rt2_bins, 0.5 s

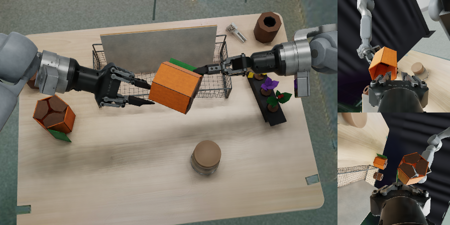R 481 -60 239, 3 99 -16, -29 16 94, 2. L 429 47 250, -19 -90 -40, -70 41 -59, 30. Camera 100 46 1077, 33 -4 -94, -11 -99 0

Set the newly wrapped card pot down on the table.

0 128 128 128 128 128 128 255 126 125 128 128 128 128 255
